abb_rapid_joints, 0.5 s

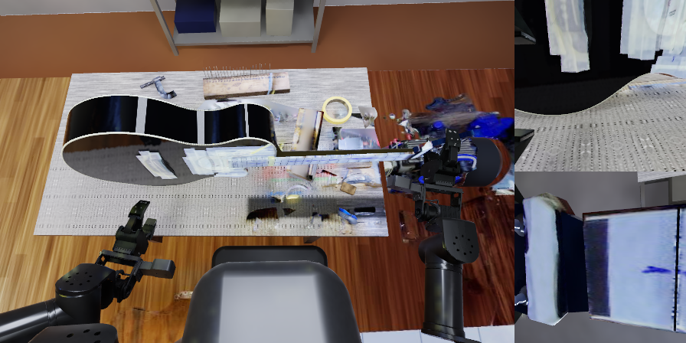R joints -164 -158 165 -93 61 -5 -14, 502 -464 156, 98 -16 14, -15 -6 99, 74. L joints -31 97 -101 -142 -15 41 35, 305 330 103, 90 -16 -42, -41 8 -91, 80. Camera 154 -4 901, 31 4 -95, 1 -100 -4
T_ROB_R: MoveAbsJ [-164.5,-157.6,164.8,-93.1,61.2,-5.4,-13.7], vmax, fine, tool0;
T_ROB_R: g_MoveTo 73.9;
T_ROB_L: MoveAbsJ [-31.2,97.3,-101.3,-142.0,-14.6,41.0,34.8], vmax, fine, tool0;
T_ROB_L: g_MoveTo 80.1;

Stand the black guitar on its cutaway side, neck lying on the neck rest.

T_ROB_R: MoveAbsJ [-169.8,-158.5,166.3,-77.4,60.3,-12.1,-21.7], vmax, fine, tool0;
T_ROB_R: g_MoveTo 35.0;
T_ROB_L: g_MoveTo 80.4;
